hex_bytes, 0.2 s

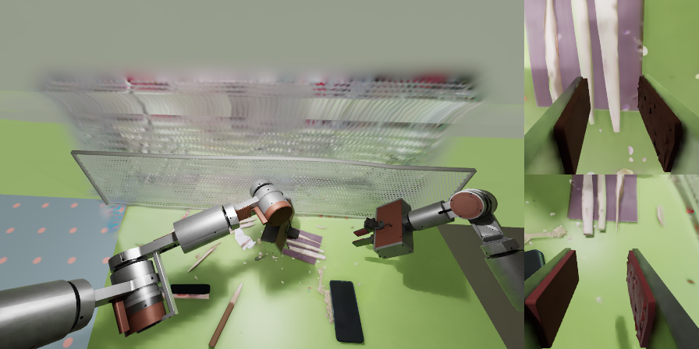R 293 684 405, -54 82 20, 35 0 94, 30. L 80 754 436, 28 96 7, -35 17 -92, 29. Base. Camera 814, 0 71 71, 100 1 0

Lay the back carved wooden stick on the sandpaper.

800800800800800800A407B98297907ED8357E9A5B800800800
